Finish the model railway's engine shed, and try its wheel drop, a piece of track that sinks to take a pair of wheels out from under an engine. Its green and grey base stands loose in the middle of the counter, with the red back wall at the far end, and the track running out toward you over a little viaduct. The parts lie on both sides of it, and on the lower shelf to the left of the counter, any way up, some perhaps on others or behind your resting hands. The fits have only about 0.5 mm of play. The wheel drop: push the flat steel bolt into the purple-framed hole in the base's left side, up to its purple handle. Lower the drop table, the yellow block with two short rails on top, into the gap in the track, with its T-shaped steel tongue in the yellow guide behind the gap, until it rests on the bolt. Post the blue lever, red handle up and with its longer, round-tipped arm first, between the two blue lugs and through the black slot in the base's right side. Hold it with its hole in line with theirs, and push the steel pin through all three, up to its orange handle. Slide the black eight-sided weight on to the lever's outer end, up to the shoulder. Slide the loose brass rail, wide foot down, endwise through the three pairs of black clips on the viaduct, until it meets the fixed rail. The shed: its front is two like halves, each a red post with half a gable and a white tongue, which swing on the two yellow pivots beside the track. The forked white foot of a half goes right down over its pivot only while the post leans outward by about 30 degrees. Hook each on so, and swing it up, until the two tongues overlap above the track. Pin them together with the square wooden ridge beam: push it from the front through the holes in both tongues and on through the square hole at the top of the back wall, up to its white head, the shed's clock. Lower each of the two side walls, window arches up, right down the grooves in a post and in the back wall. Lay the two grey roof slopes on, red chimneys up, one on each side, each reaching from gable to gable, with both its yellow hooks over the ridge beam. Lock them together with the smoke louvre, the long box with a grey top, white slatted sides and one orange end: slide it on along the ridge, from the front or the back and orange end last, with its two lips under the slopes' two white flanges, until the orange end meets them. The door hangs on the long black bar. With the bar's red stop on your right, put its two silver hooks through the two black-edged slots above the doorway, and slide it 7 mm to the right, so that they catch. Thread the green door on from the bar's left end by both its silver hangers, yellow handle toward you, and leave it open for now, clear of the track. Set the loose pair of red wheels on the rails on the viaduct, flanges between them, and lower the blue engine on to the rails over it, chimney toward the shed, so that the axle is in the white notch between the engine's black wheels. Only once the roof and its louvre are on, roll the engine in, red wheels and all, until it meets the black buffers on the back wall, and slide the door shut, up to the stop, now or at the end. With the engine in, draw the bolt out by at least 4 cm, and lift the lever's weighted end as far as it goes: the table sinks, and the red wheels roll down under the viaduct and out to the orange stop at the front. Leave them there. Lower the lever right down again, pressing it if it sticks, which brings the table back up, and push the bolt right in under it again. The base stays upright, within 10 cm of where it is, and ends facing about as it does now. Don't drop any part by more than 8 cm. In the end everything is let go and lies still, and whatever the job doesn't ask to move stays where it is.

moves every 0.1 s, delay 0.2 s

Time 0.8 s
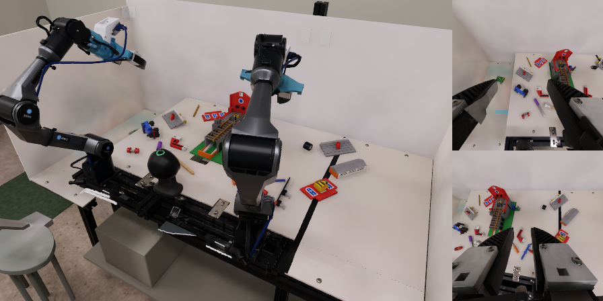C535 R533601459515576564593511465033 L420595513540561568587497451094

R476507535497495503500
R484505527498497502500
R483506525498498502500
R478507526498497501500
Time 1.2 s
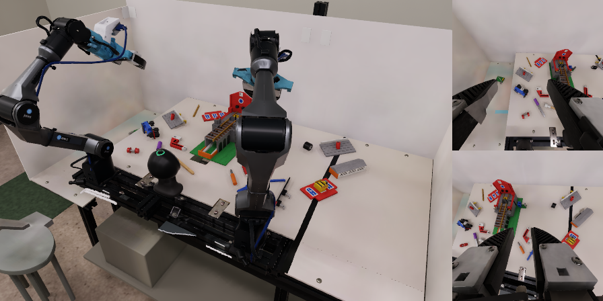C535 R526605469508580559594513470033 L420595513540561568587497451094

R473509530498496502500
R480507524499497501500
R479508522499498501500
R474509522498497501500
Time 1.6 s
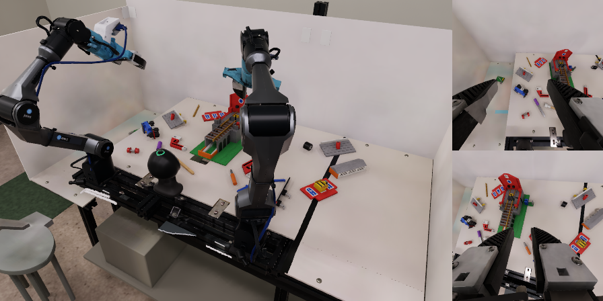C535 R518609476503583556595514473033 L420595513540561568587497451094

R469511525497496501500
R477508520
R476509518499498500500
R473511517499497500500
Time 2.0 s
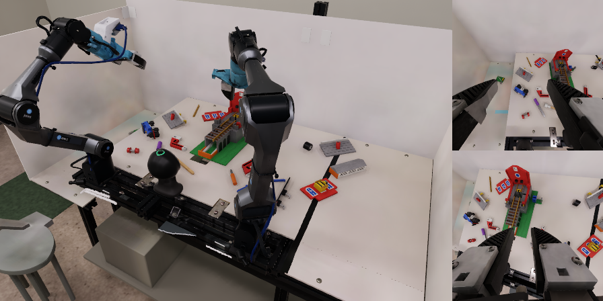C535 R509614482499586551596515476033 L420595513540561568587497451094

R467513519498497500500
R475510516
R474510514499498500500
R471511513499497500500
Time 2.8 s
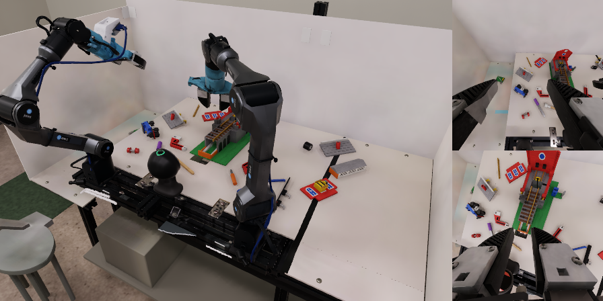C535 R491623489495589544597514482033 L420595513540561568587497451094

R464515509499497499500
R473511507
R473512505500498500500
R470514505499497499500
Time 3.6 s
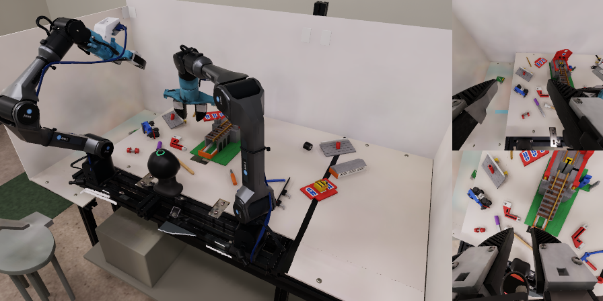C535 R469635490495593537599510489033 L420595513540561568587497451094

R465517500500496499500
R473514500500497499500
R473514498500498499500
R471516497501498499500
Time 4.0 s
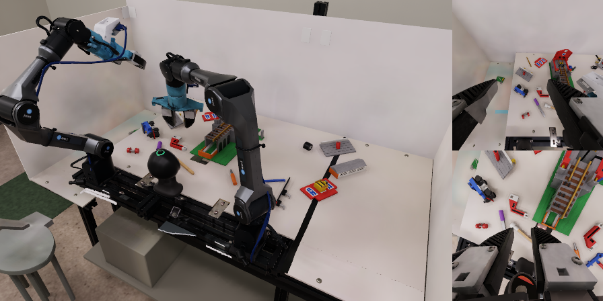C535 R460640489495593535599509491033 L420595513540561568587497451094

R466518495500497499500
R473514497501497499500
R474515495501497499500
R474515494501497499500
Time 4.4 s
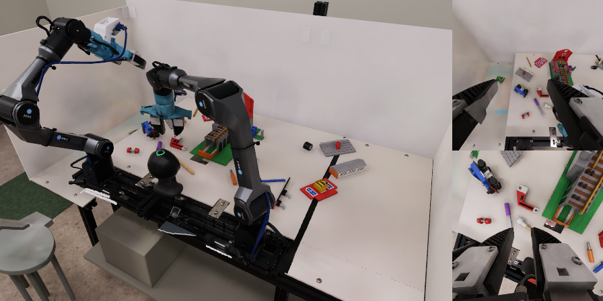C535 R450648486495594533600507495033 L420595513540561568587497451094

R473516494501497498500
R475514494
R484508498
R490508502
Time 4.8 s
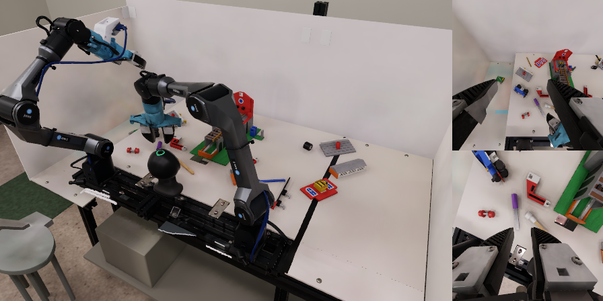C535 R441654482496595531600505498033 L420595513540561568587497451094

R492509505501499500500
R493510506
R494510505
R494508504
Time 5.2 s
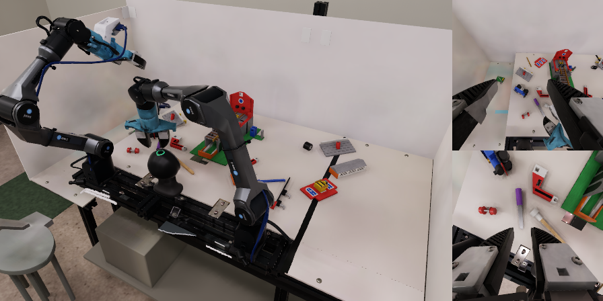C535 R438658481497595531600504498033 L420595513540561568587497451094

R494507503
R494507503
R495508503
R497507502
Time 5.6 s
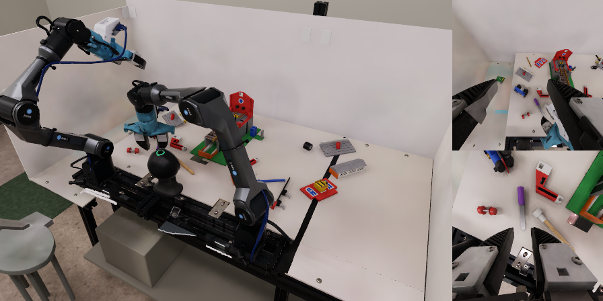C535 R436660482496595531600504499033 L420595513540561568587497451094

R498504503
R499502502
R500501502
R500501502
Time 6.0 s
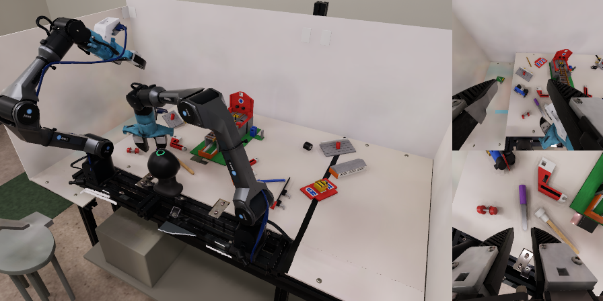C535 R435662482496595531600505499033 L420595513540561568587497451094

R500501502
R501501502
hold
hold
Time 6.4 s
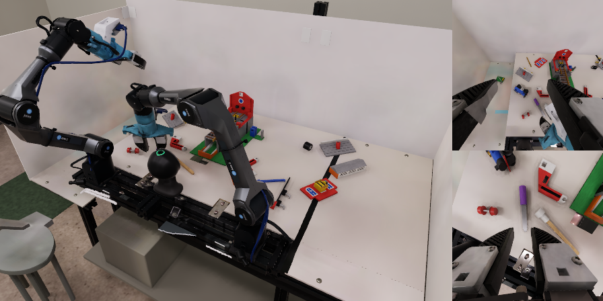C535 R435662482496595531600505499033 L420595513540561568587497451094

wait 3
R501509504500499498500
R501515506500499497500
R502518508500500496500
R501515508501500497500
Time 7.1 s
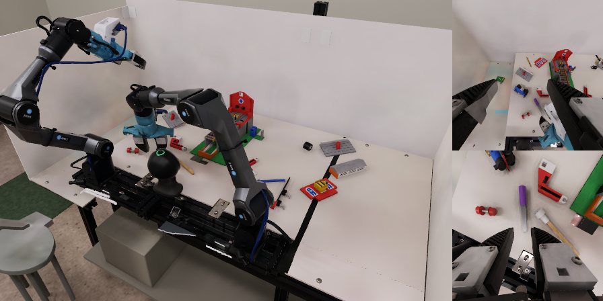C535 R436664483497595532600503500033 L420595513540561568587497451094

R500509508
R499505508
R499504507501500500500
R500505506
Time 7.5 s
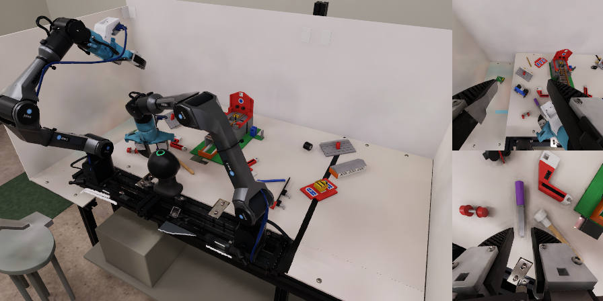C535 R436670484501595531600499501033 L420595513540561568587497451094

R500506506
R500505506
R500503505
R501500505
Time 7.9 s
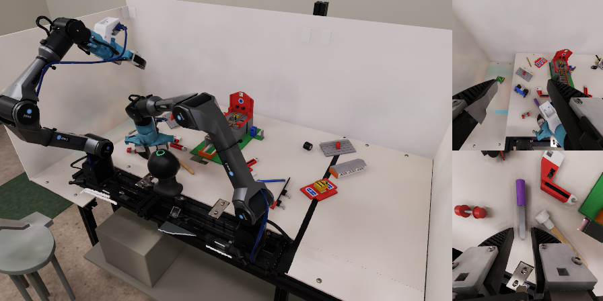C535 R436673485501595531600498502033 L420595513540561568587497451094

R502499504
R502499503
R502499503
R502499503
R501499502
R501499502
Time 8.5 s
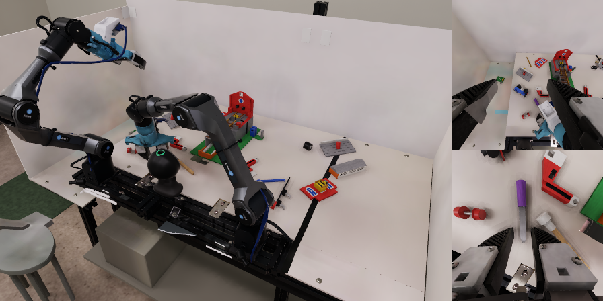C535 R436673485501595532600499501033 L420595513540561568587497451094

hold
hold
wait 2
R499499500500500500468
R499499500500500500468
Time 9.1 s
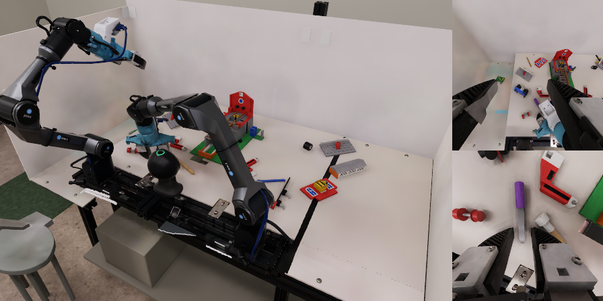C535 R436673486501595532600499501033 L420595513540561568587497451094

R499500500500500500482
R500500500500500499490
R500500499500500499490
R500500499500500500490
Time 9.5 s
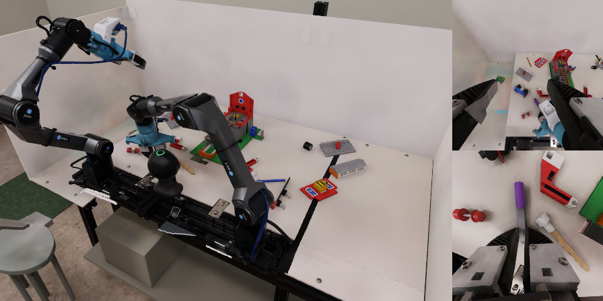C535 R436673486501595532600499501012 L420595513540561568587497451094

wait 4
R501490499
R501480499
R510472506501497499490
R517466515503495499490
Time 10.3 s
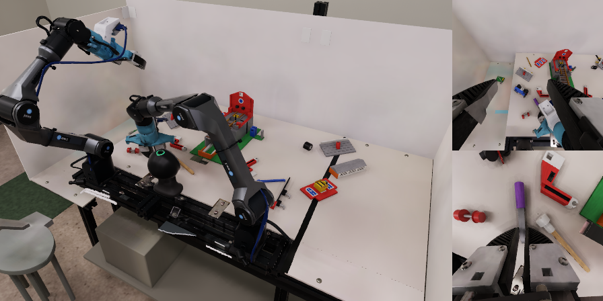C535 R436673486501595532600498500011 L420595513540561568587497451094

R519468518504493500490
R525472522505493500490
R529475523505492499490
R531478524505491498490
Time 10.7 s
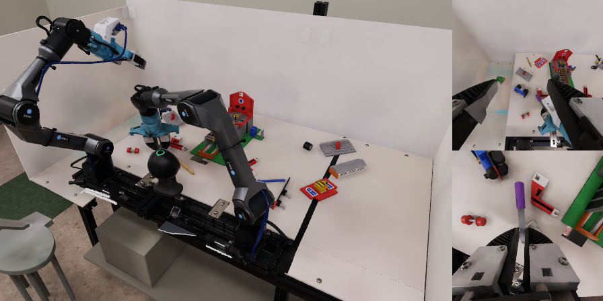C535 R442664490502594534600497505011 L420595513540561568587497451094

R532479523506490497490 L509501508503504502460
R532478522507490497490 L519502515507508504460
R532478522507490497490 L527503521509511505460
R534477521508489496490 L531505525511511506471
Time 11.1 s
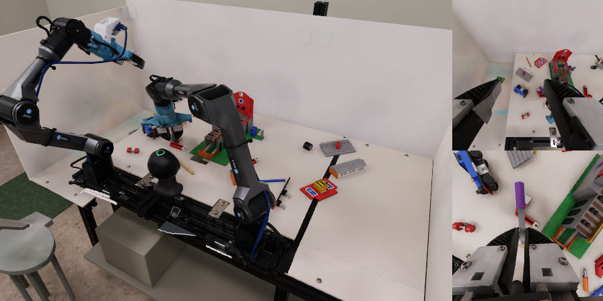C535 R451659496501593537599494511011 L420595513540561568587497451081

R535477520508489496490 L532505525512511506483
R536477519508490495490 L533505524512511506494
R536477518508490495490 L532505523513510505500
R536477516508490494490 L533506521513510505500
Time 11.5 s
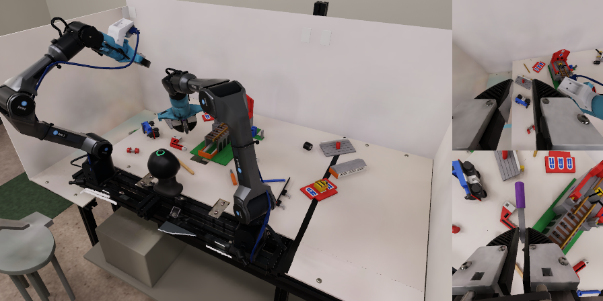C535 R465652503501590543597488522011 L430596521545556570580510440034

R537477515508490494490 L534506519513510505500
R537477513508491493490 L533506517513510505500
R538477512509491493490 L532506515513510505500
R538477511509491492490 L532506514514510505500
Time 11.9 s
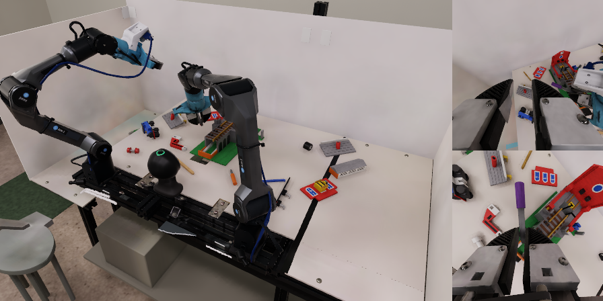C535 R476647507502588548594482529011 L439598527549550571573521435033

R539477509508491492490 L531506511514510505500
R539477508508491491490 L531506509513511505500
R539477506508491491490 L530508508512510504500
R538477504508491490490 L529506505513511504500
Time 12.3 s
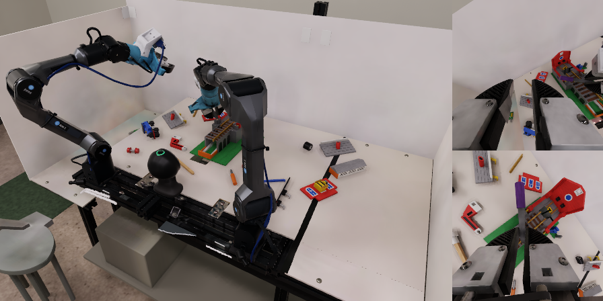C535 R492641509506584555589470536011 L449602532554543573563537432033

R539477503508491489490 L529506503513511504500
R539477502508491489490 L528506502512512505500
R525482503506494492490 L530508501513514505500
R511488503505496496490 L532509500515515506500
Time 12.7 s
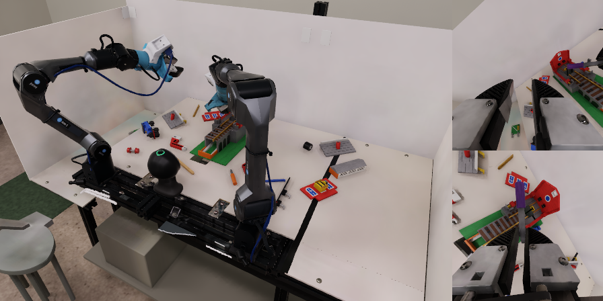C535 R505635509510579560582459541011 L457604535560536572552551431033

R501492504504498499490 L533511497515516507500
R498493504503498500490 L532511496515517507500
R497493504503498500490 L531511493516518508500
R497493504503498500490 L530511492515518508500
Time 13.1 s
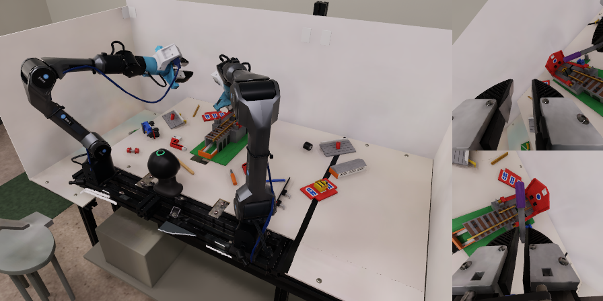C535 R511633509512577562578454542011 L467607534569530566537565433033

R497493503503498501490 L527512490514518509500
R499495502 L526513489513518509500
R499497501 L524513488513518509500
L523513488513518508500
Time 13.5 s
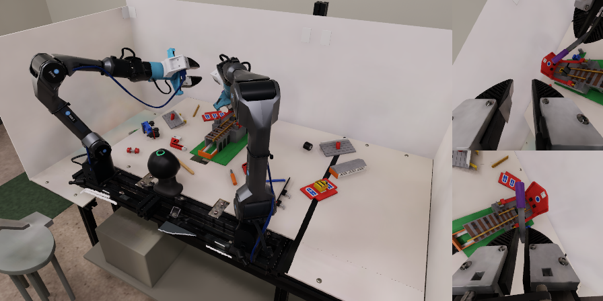C535 R510632510511576564577453543011 L476610532578526557516579441033

L521513488514518508500
L520513488514519509500
L519512488514518509500
L518510488515518509500
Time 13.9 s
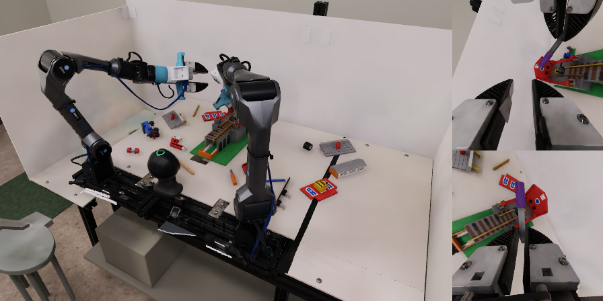C535 R510631510510576565577453543011 L483615529585527544497588453033

L516509489516518508500
L514508491515517507500
L510505494510512505500
L509504495509511504500
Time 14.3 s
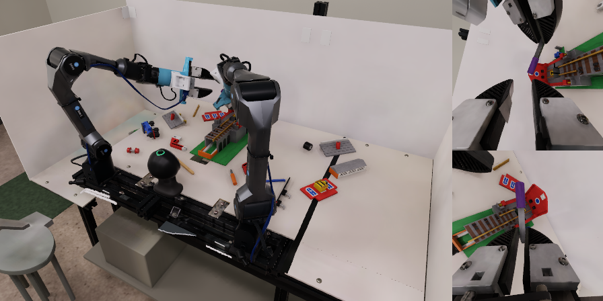C535 R510631510510576565577453543011 L488619526590530531479593471033

L508504495509510504500
L508505495509510504500
L506504496506507503500
L505504497507508503500
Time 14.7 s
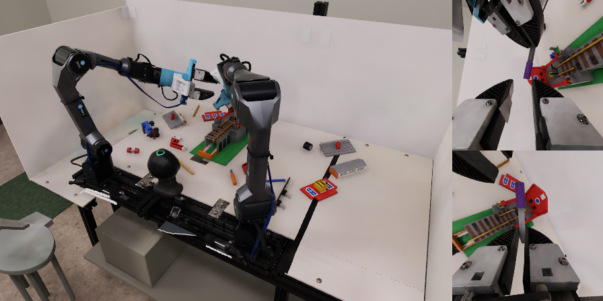C535 R510631510510576565577453543011 L490621524592532523471594485033

L506504498508509504500
L506505497510511504500
L505504498507508503500
L503502498503504501500
